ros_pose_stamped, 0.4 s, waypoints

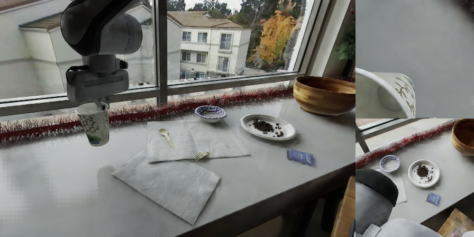R 702 213 169, -4 10 -99, 32 -94 -11, 4. Camera 169 423 405, 62 -63 -46, -70 -71 2
pose: {position: {x: 0.7018, y: 0.2132, z: 0.1690}, orientation: {x: -0.985, y: -0.161, z: 0.013, w: 0.055}}
gripper: {position: 0.0035}

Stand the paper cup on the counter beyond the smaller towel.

pose: {position: {x: 0.7119, y: 0.2105, z: 0.1628}, orientation: {x: -0.984, y: -0.168, z: 0.012, w: 0.053}}
gripper: {position: 0.0028}
